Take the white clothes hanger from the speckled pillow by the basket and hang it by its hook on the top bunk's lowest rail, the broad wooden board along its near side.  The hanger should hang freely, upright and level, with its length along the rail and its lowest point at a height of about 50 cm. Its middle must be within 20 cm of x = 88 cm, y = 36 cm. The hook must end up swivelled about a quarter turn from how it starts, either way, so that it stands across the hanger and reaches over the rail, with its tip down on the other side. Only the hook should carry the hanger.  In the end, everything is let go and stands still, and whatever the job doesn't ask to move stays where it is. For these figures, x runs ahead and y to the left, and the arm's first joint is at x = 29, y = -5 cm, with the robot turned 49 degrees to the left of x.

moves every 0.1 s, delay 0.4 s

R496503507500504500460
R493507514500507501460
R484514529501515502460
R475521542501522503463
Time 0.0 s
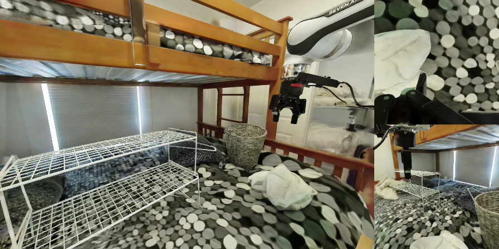C512 R595534390487599491404485478089e634467281

R466529556501529503472
R460534566501534503481
R456537573501537504491
R454536577500539504500
R453534579500539504500
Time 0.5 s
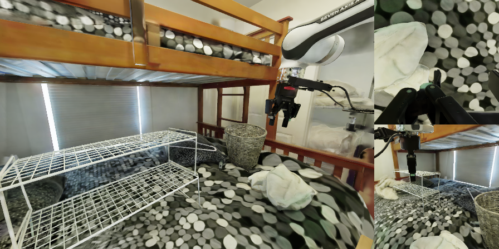C512 R590539399483599496402483495050e631465287

R452533580500539505500
R452533581501540505500
R453533582501540505500
R454534582501540505500
R455534584501540505500
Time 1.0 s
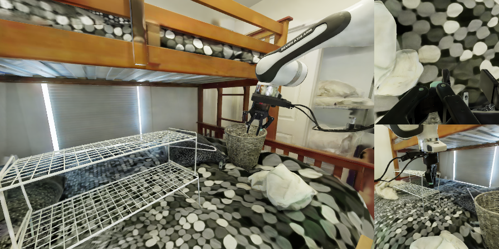C512 R573553424480598508411478540040e620464306

R458535586502540505500
R459536588502540505500
R463537589502540505500
R466538592502541504500
R473538594503541504500
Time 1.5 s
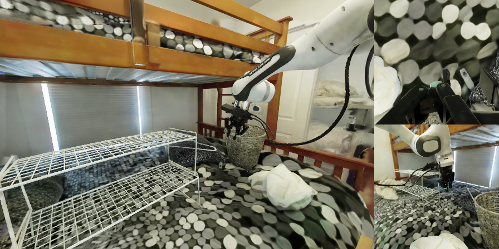C512 R557566451480596520444472578040e608470330

R477538596503541504500
R483534589504536503500
R487530582503532502500
R491522564502524501500
R493514550502519501500
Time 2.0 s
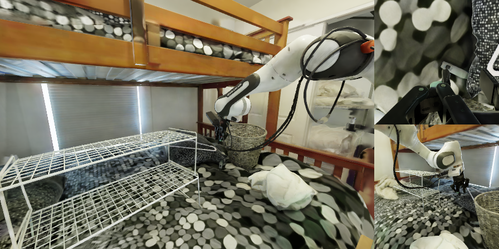C512 R546580479487595530492469595040e596486352

R494506533501512501500
R495500521501507500500
R496496512500503500500
R497495507
R498495505
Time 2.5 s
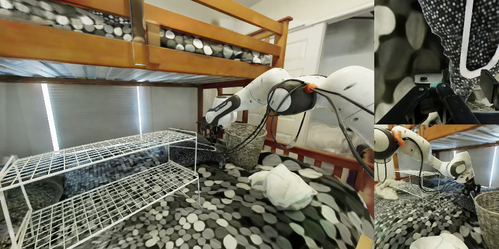C512 R544590498494594535520467592040e588504365

R499497504
R499498503
R499500502
hold
hold
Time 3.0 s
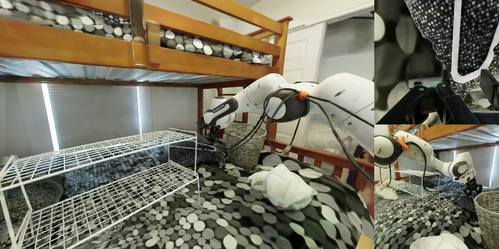C512 R543590502495593536522466591040e586509368

hold
hold
hold
hold
R500507501501500500500
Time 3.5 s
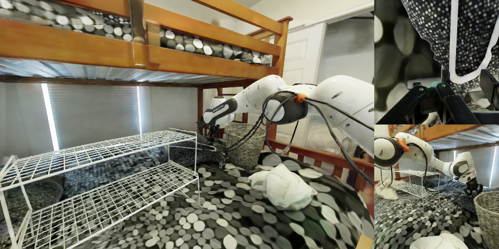C512 R543590503496593535523466591040e586511368

R500514502
R500526506502501499500
R499536510504501499500
R498538513505501499500
R497536515505500500500
R497528515504500500500
R498520516503500501500
R498513515503500501500
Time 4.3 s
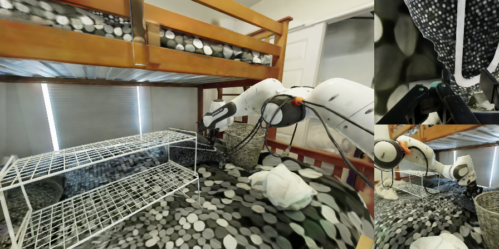C512 R543597503497594535524467591040e585514369

R499509515503500501500
R500508513
R500509512
R500506509
R501504508
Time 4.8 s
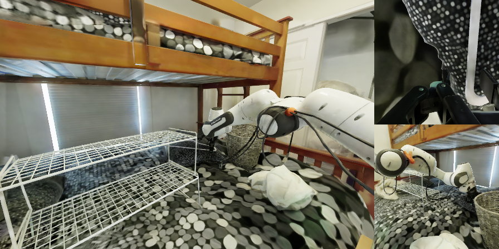C512 R543607506498593537524465591040e584522372

R501501506
R501500505
R502500504
R502500504
R502500504
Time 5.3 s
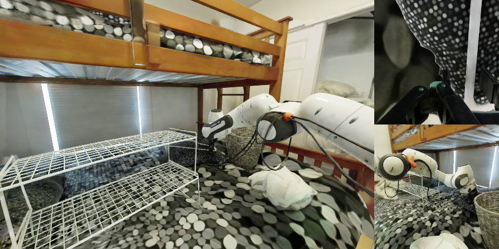C512 R542609508498593538523464590040e584526373

R501501503
hold
R498501500
R497500500
R498499500
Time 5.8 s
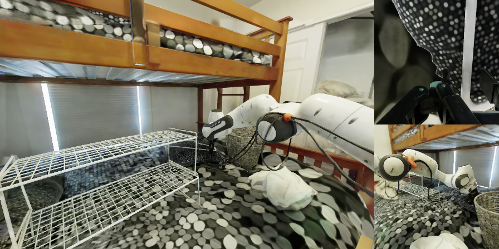C512 R543609509498592538524463590040e585527373

hold
hold
hold
hold
hold
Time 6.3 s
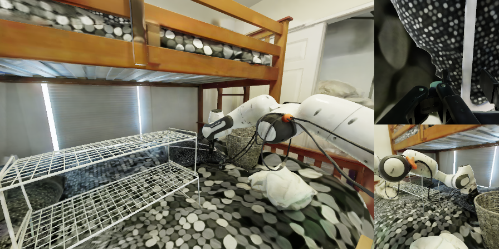C512 R542609509497592538524463590040e585527374

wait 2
R500500499500500500460
R500501499500500500460
R500501499500500500462
R500501499500500500472
R501501499500500500481
R501501499500500500489
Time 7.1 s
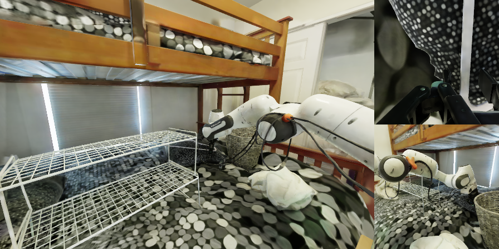C512 R542609509497592539524463590033e585527374

R501501499500500500489
R501500499500500500489
hold
hold
R501499498
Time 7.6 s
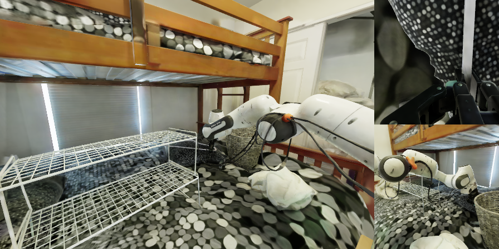C512 R542609509497592539524463590011e585527374

R501499498
R497490495499500501490
R493482492499501502490
R489462483499501504490
R484444474499502507490
R488428460498501509490
R495418448497501510490
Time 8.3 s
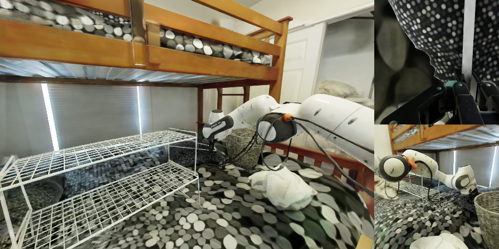C512 R542609509496592539525463589011e585524373

R509418436497499509490
R521422428497497509490
R534430422496495508490
R542437419496493507490
R548442420497492507490
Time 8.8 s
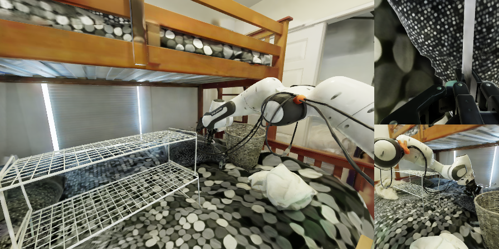C512 R538586501488591540529465589011e587506364

R552445422498492507490
R556447424498492506490
R558449426498491506490
R559450428498491505490
R560450430497490505490
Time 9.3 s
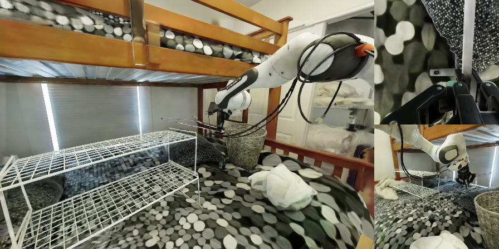C512 R551562478478591535526470592011e600478344

R562450433497490505490
R563449436497490505490
R564448441497490505490
R563446444497490505490
R562442450497490506490
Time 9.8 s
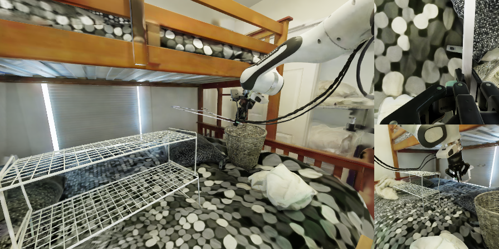C512 R571546457470590531518473595011e615466322

R561439456496490506490
R554437467496492505490
R547435479495493504490
R532444492495495503490
R522454502496496502490
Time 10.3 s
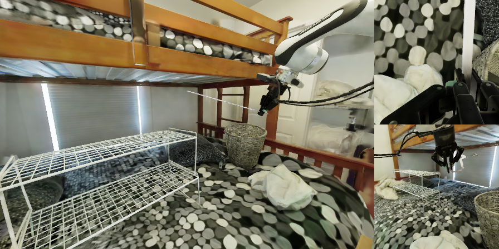C512 R596527436463590523508478597011e627463302

R512471508497498501490
R507484511497499500490
R504492512497499500490
R504494510
R505493509
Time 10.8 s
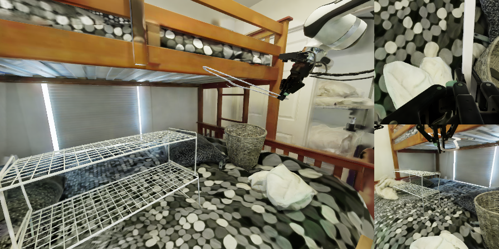C512 R610507426456588517501481598011e631464296

R506492508
R505491508
R504491507
R502493504
R500495502
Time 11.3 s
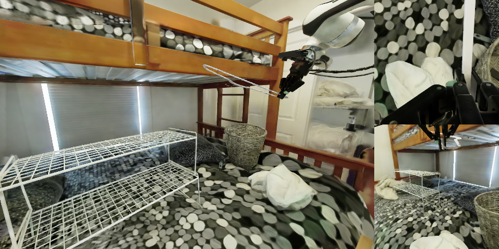C512 R610507427456589514501484599011e630464299

R500498500
hold
hold
R500501498
R500501498
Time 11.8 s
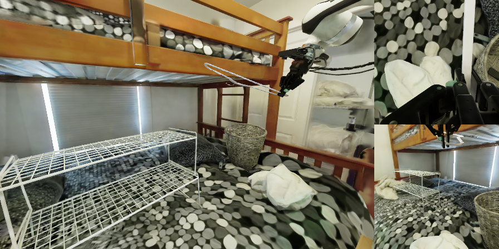C512 R612505429456589514500484599011e630463302

R499501498
R499501498
R499501498
R499501498
R499501498
R497503499500500503490
R495506499500500506490
R490512499500501513490
R486518499500502519490
R480523499501502525490
R475527500501503528490
R469527499501503530490
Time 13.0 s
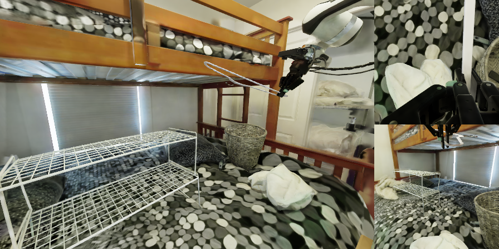C512 R610506429453587514501485599011e630463302

R464527498501503530490
R460524498501503530490
R458522498500503530490
R457519499500503530490
R457519500499503530490
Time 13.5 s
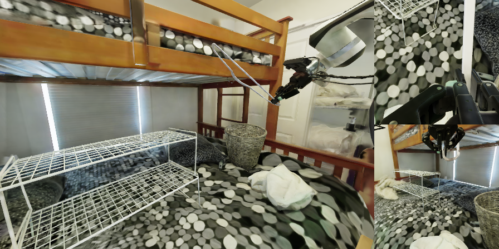C512 R602514429426566513507488599011e632464302

R456517501499502530490
R455516500498501530490
R455513499498501528490
R457510500498500527490
R463506500498500523490
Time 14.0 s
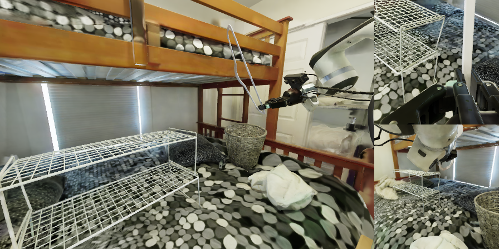C512 R584520427405526515514493599011e632464305

R469503500499500519490
R478501500499500514490
R484498500499500511490
R491499499499499506490
R496500499499499503490
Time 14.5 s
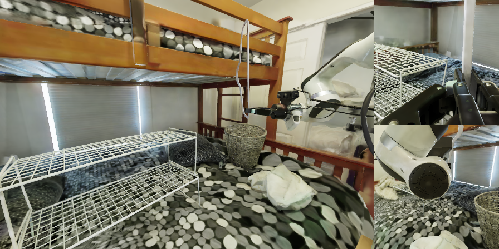C512 R569522427401494516516500599011e629464313

hold
hold
hold
R503505492
R506510485
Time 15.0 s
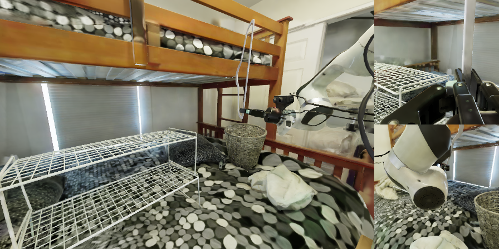C512 R564521427403483516516503599011e626465318

R512512473500500500490
R517512462
R522504466506503496490
R526494475511506494490
R529487492518510489490
R530484504523513485490
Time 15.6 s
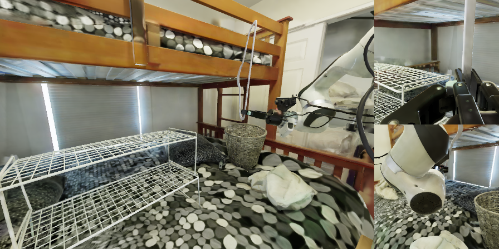C512 R566524423403482516516503599011e628464315

R528484514526515483490
R526485520527516481490
R523486526527516480490
R522486532526516479490
R521485539526516479490
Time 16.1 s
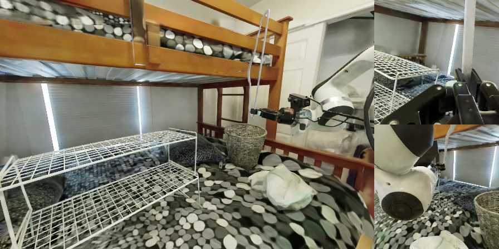C512 R577520422404487525528479594011e634464305

R520485544526516479490
R519485549526517479490
R518485552526517479490
R517486555526518479490
R517488558525518479490
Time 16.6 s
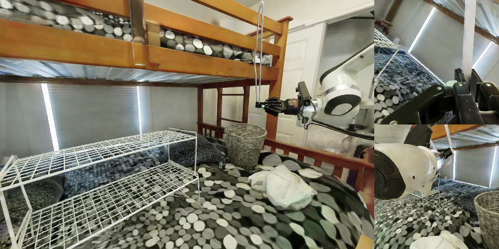C512 R585514433409495542537442573011e636465298

R516489561525518479490
R515490563525517478490
R515489564525517478490
R515489564524518478490
R514490559522517480490
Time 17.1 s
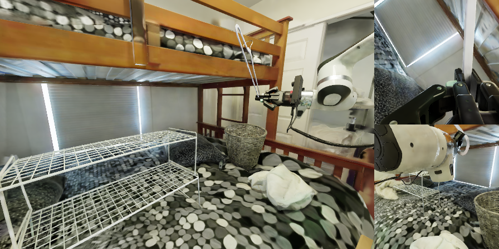C512 R592506451420496560533414538011e633464302

R512492554520515481490
R509495543515512485490
R508497535511510488490
R505500524506507491490
R502501516502504494490
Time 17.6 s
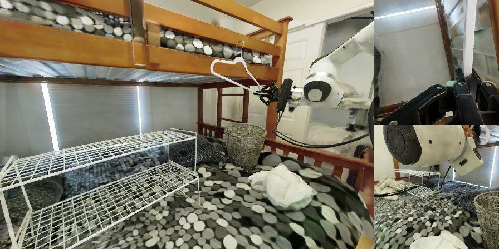C512 R598500469433490573517401502011e628464311

R501501511500503496490
R501501508499502497490
R501502507499502497490
R501502507498502498490
R500502506498502498490
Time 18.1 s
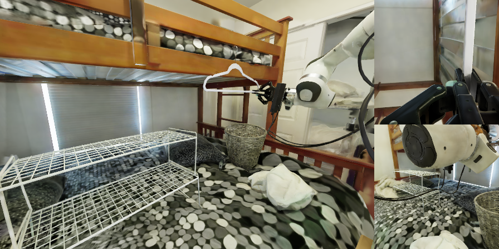C512 R599499477437487576508401490011e625464317

R499502504
R499501502
hold
hold
R502500499
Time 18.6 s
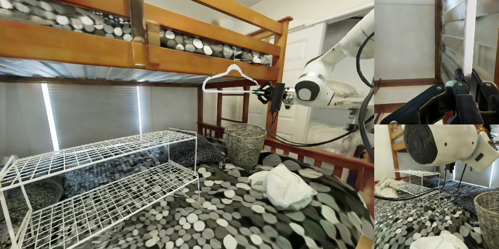C512 R600499478438489577506401491011e624464318

hold
hold
hold
hold
hold
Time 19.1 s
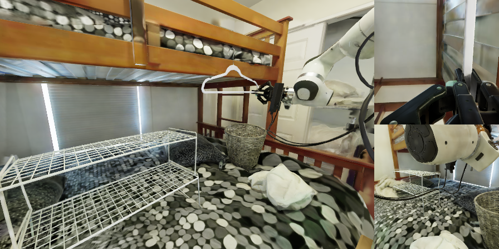C512 R599499479438490578505401491011e624465318

hold
hold
hold
R496500507501500500490
R491500514
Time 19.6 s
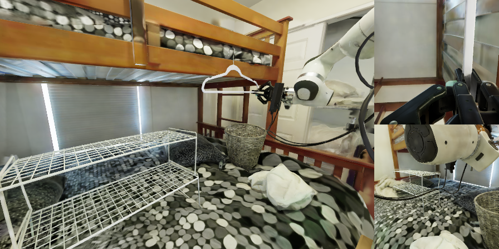C512 R600499479438490578506401492011e624465319

R486500524503500501490
R482501533503500501490
R482502534503500501490
R483502532503499500490
R486501526503499500490
R489499522503500500490
R492500516
R494502512
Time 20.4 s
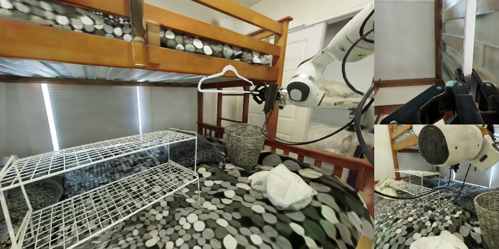C512 R595499485439488578508401491011e621466324

R495506508
R497508506
R497511505503499500490
R498513505504499499490
R499515504504500499490
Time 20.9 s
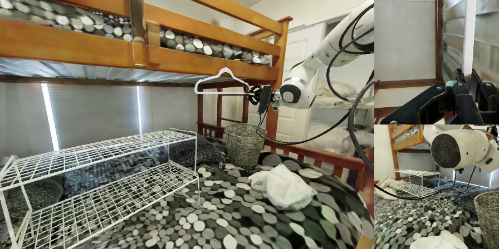C512 R592502491439487578508401490011e617468331

R500515503504500499490
R501510502504500499490
R501505500504500499490
R501501499504500500490
R501499499504500500490
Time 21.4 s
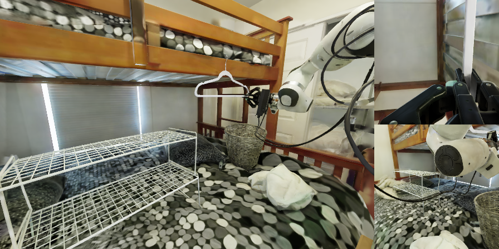C512 R591507493438487578509401490011e616469334

R501498498504500500490
R501498498504500499490
R502500498
R502500498
hold
